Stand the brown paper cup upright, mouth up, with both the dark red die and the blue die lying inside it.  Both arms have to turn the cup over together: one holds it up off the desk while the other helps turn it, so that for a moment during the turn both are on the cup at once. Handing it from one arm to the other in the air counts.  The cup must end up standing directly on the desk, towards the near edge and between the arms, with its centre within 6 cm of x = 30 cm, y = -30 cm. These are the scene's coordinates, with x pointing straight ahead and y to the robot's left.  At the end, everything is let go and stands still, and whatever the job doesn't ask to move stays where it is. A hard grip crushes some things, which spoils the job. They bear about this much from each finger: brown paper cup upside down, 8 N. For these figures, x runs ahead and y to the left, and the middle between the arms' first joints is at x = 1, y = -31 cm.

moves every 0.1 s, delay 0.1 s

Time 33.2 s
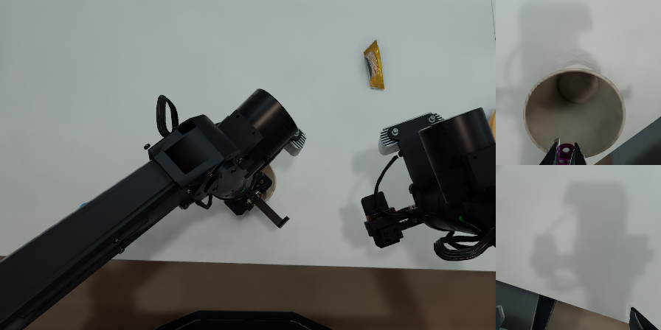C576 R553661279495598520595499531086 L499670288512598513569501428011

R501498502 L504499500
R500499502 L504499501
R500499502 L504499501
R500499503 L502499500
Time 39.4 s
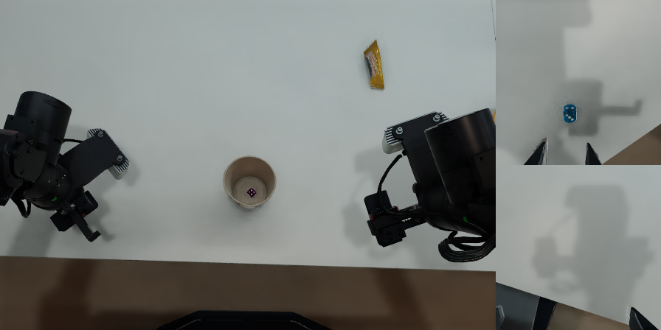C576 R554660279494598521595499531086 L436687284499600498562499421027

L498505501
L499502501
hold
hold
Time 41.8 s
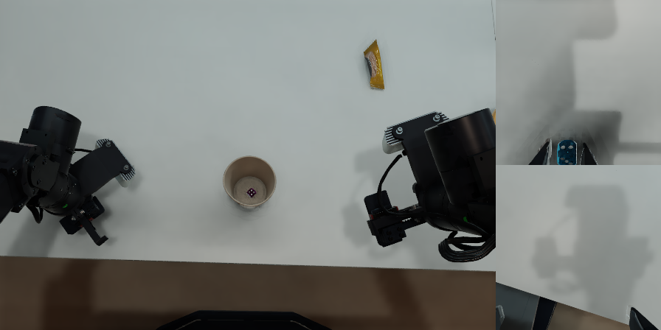C576 R554660279494598521595499531086 L436697284499600498561499421020

L500500500500500500491
hold
hold
hold
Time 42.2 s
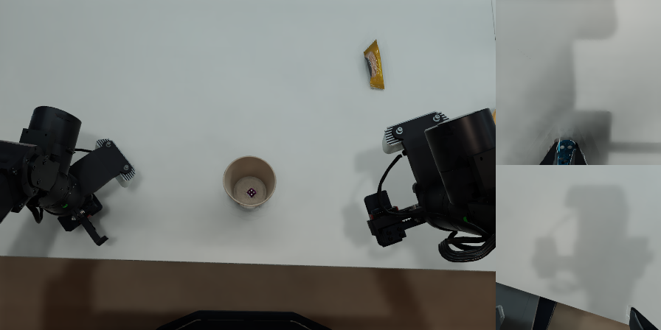C576 R554660279494598521595499531086 L436697284499600498561499421011

hold
L503489500
L506479501
L518473501501499499500
L528473500501498498500
L533478500501498498500
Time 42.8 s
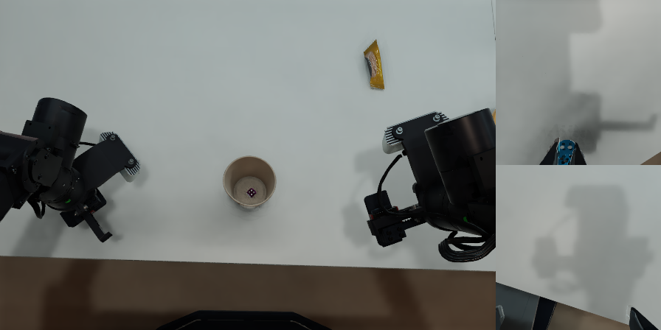C576 R554660279494598521595499531086 L441690285500600499560500420011

L534482500501497497500
L535484500501497497500
L522491500501497498500
L522491500501497499500
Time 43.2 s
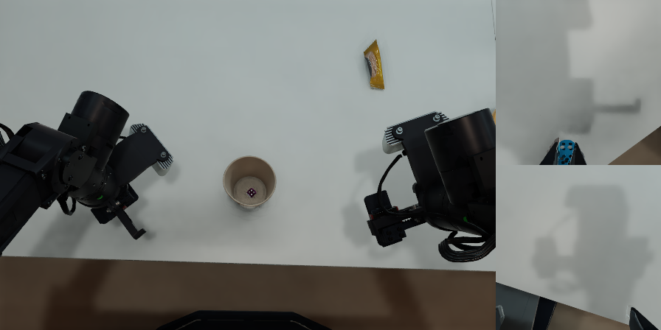C576 R554660279494598521595499531086 L454684285503600502561500421011

L527489502501497499500
L535486503502498498500
L522491501501498498500
L522491501501497498500
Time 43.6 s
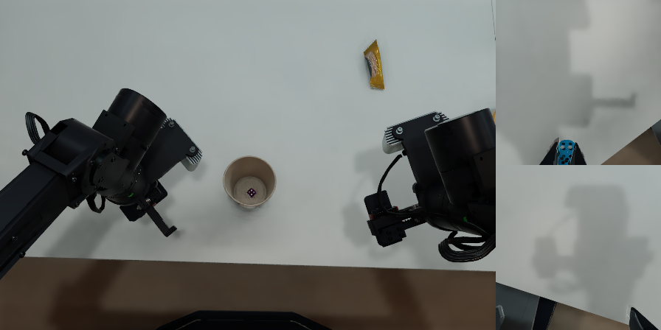C576 R554660279494598521595499531086 L465680286506600504562500422011

L528488502501497499500
L535486503502498498500
L521491501
L520491502501497499500
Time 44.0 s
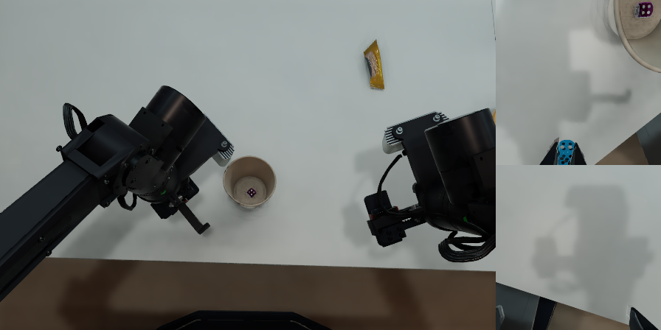C576 R554660279494598521595499531086 L476676286509599506563499423011

L527488503502497499500
L535486503502498498500
L522491501
L517493501501497499500
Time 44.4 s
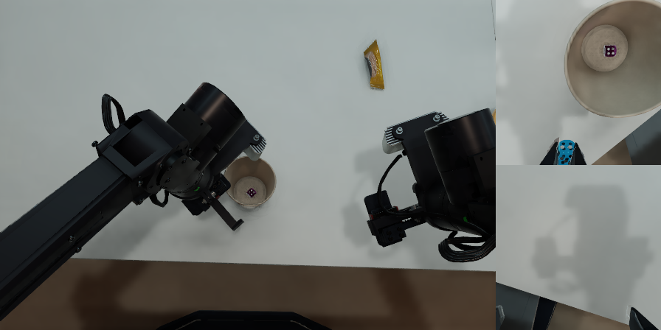C576 R554660279494598521595499531086 L487672287511599508564499424011

L518492502501497499500
L521491503502498499500
L517493501
L513497501501499500500
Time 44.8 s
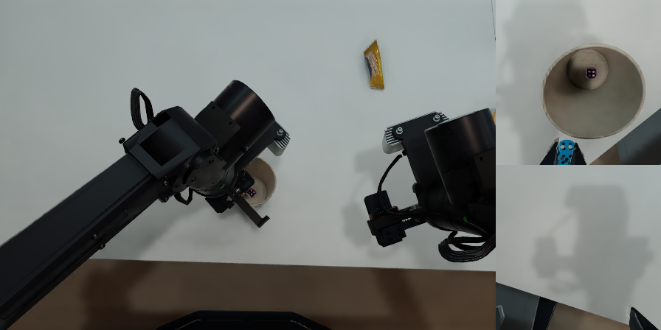C576 R554660279494598521595499531086 L494669288512599510566499425011

L510499502501498500500
L508500502
L507500502502499499500
L507500502
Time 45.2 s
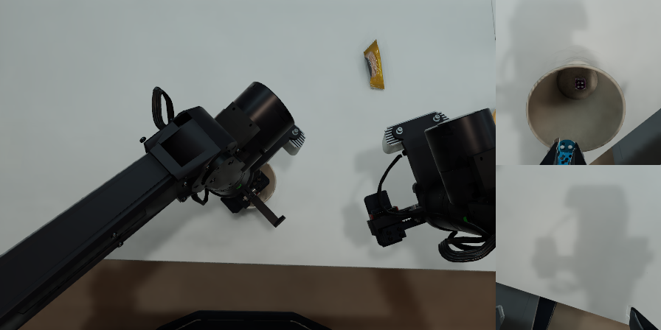C576 R554660279494598521595499531086 L499669288513599510567499426011

L508499503
L508499503
L505499503
L502499502
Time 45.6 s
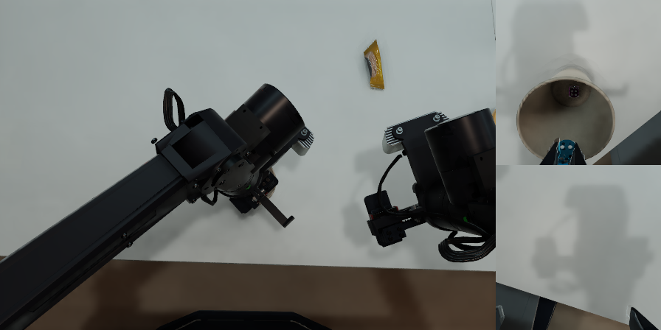C576 R554660279494598521595499531086 L501669288514598511567499425011

L500499502
L500498502
L500499502
L499499502
hold
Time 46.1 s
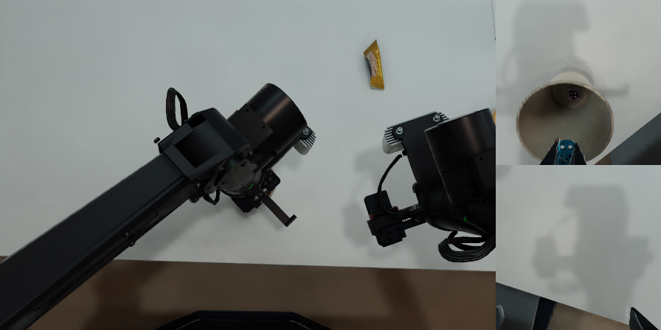C576 R554660279494598521595499531086 L502669288514598511567499426011

hold
hold
L502509502501499499500
L504519504
L505523505502500498500
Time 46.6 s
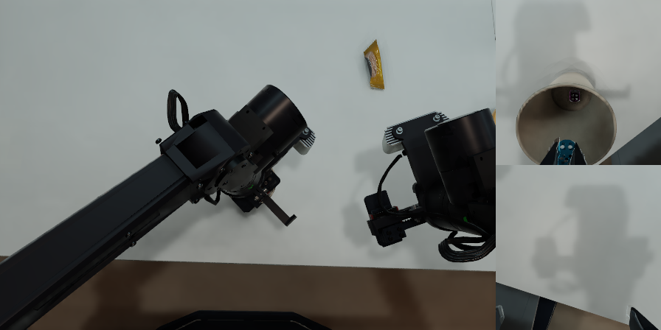C576 R554660279494598521595499531086 L502671289513598512567500426011

L506522506503500497500
L505519506502500498500
L505515506
L504513505
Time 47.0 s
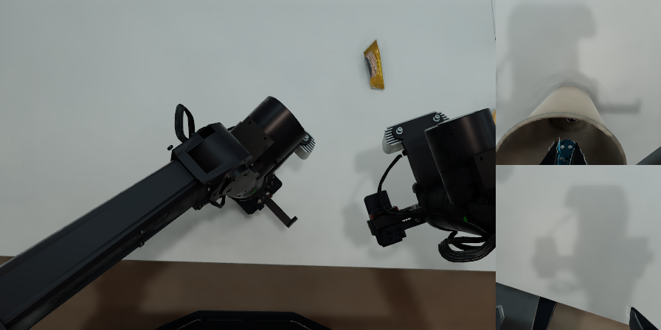C576 R554660279494598521595499531086 L504679290515598513568500426010

L502512503
L502510502
L502509502
L501506502501500499506
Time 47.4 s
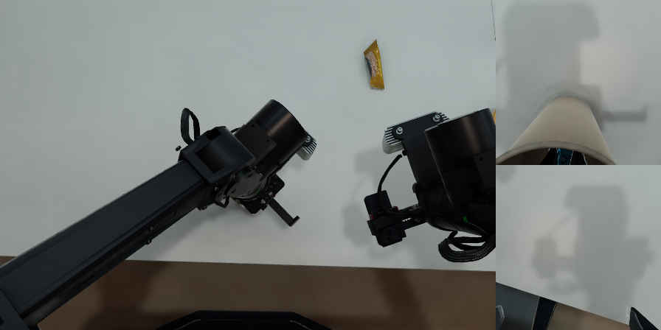C576 R554660279494597521595499531086 L505683290515598514568500426010

L500503502501500499506
hold
hold
hold
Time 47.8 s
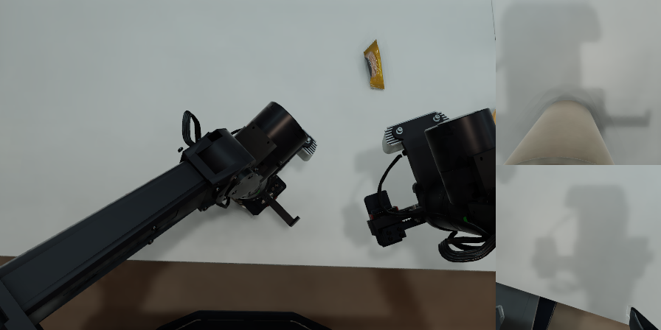C576 R554660279494597521595499531086 L505685291516598514568500426015

hold
L499494499
L498487498
L497482497
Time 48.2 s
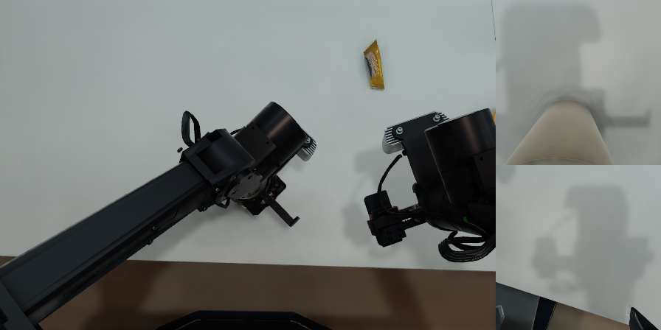C576 R554660279494598521595499531086 L505684291516598514568500426016

L496480497
L494475495
L493470494
L489468490500500500507
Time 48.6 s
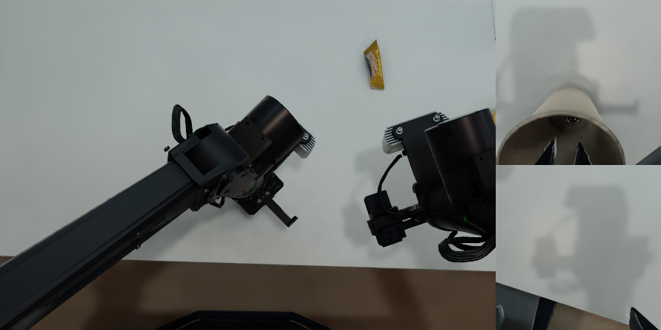C576 R554660279494598521595499531086 L503676290516598515568500426016

L484470485500500501507
L478476480499500501518
L476481477499500501514
L480488480499500501507
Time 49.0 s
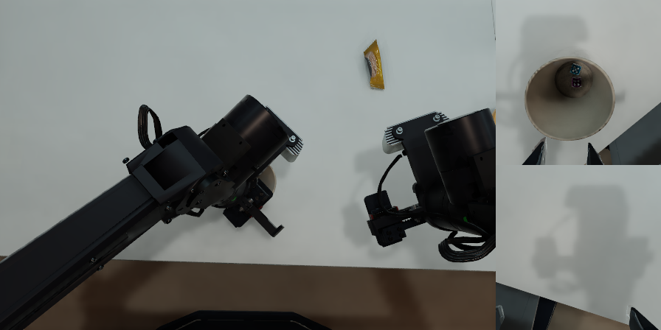C576 R554660279494597521595499531086 L497665285517597515568500426032

L482487481499500500511
L482483481499500500510
L481479481499500500510
L483479481499500501506
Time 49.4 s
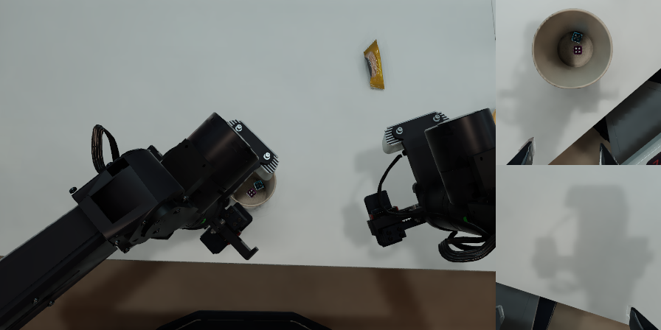C576 R554660279494597521595499531086 L490658278517597516568500426046

L489488487
L495496494
L499500499
hold
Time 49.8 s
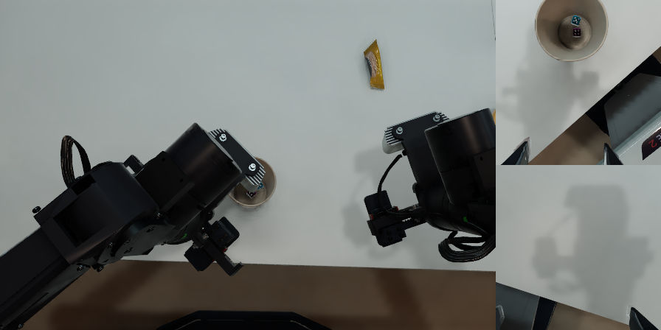C576 R554660279494597521595499531086 L486654274516598515568500426050

hold
hold
hold
hold
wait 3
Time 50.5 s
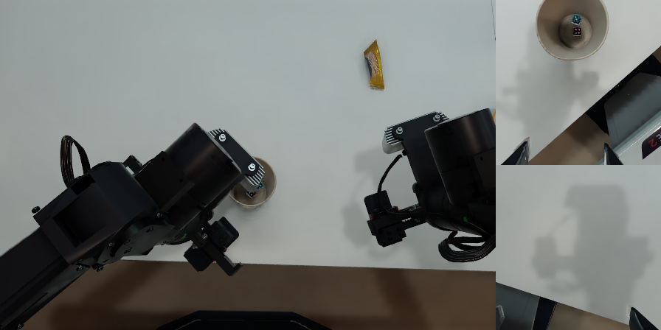C576 R554660279494597521595499531086 L486654274516598515568500426050

hold
hold
hold
hold
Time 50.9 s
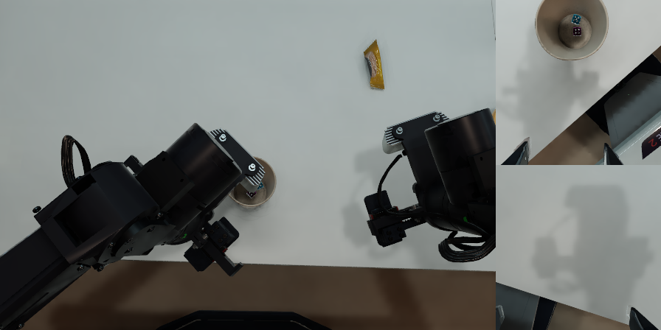C576 R554660279494597521595499531086 L486654274516598515568500426050

done
